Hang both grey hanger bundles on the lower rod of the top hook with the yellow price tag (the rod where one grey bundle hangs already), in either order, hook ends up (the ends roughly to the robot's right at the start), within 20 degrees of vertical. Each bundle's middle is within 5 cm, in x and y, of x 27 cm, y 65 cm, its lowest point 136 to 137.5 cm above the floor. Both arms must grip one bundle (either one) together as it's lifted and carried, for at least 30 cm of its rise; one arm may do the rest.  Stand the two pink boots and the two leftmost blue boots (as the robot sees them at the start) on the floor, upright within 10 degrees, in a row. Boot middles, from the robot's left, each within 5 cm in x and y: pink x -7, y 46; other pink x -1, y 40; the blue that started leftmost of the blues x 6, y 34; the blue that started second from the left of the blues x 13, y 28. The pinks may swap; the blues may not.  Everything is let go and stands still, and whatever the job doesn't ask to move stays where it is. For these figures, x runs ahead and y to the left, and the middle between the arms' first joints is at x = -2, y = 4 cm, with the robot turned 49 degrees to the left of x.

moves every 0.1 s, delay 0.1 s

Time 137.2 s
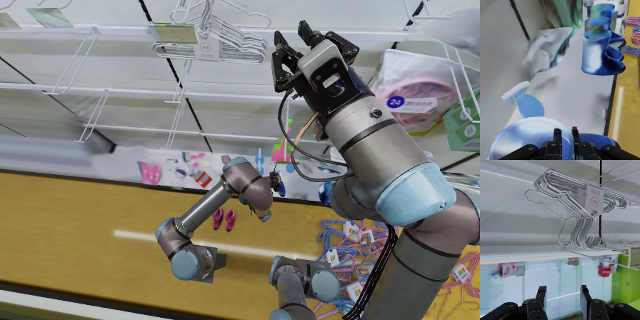C568 R516573335463500593407500463041 L541870358557578525517519403013

L487450458501522495490
L491464470500516496490
L495476482500510497490
L498486490500506498490
L499492496
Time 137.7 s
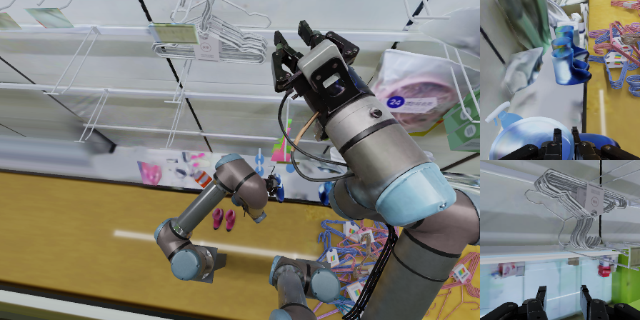C568 R516573335463500593407500463041 L537859348564575514500519402013

L500495499
L501496500
L501497501
L501498501
hold
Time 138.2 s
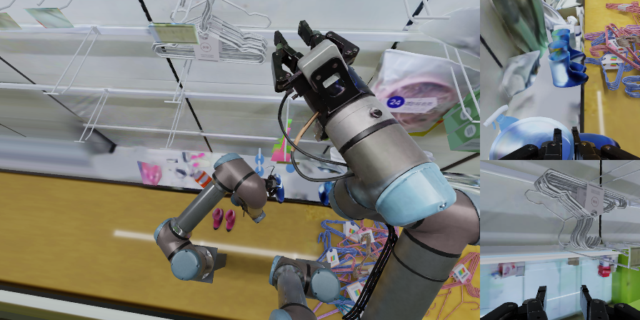C568 R516573335463500593407500463041 L537857347565575513498519402013

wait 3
L495509497501501501490
L480531487502505503490
L457562471503512506490
L430595449504519509490
L437583454504517508490
